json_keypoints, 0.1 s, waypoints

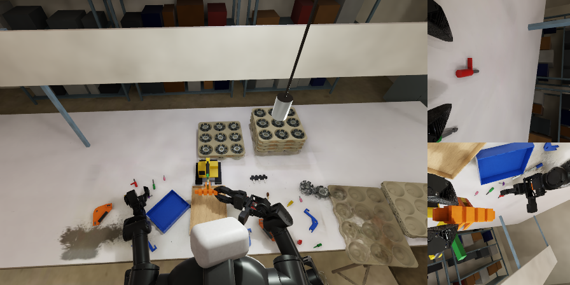R 445 -18 250, 47 86 -22, 42 0 91, 28. L 597 491 30, 86 35 -37, 39 -92 3, 92. Camera -57 16 1258, 64 -3 -77, -5 -100 0
{"right": {"points": [388.2, -120.8, 276.3, 434.5, -18.0, 228.7, 454.6, -18.1, 272.1]}, "left": {"points": [494.2, 448.6, 74.7, 619.2, 439.2, 31.9, 575.3, 542.6, 28.5]}}

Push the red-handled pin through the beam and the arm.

{"right": {"points": [388.8, -120.8, 277.4, 440.4, -18.1, 241.6, 448.9, -18.0, 259.7]}, "left": {"points": [510.3, 442.2, 68.6, 635.0, 441.3, 23.6, 584.8, 541.8, 22.8]}}
